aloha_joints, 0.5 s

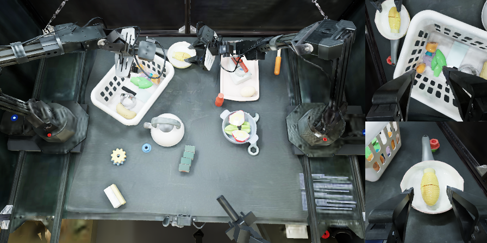R joints -43 27 24 -52 -32 34, 300 -5 53, 22 86 -47, 97 -25 0, 51. L joints 31 -12 30 0 48 39, 188 159 164, 19 -36 -91, -96 12 -25, 43. Camera -279 -2 925, 32 2 -95, 2 -100 -1
[0.535, -0.208, 0.521, 0.001, 0.840, 0.686, 0.70, -0.759, 0.477, 0.420, -0.899, -0.565, 0.585, 0.84]

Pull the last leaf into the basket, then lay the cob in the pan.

[0.535, -0.209, 0.521, 0.001, 0.840, 0.686, 0.72, -0.833, 0.229, 0.554, -1.128, -0.549, 0.795, 0.85]
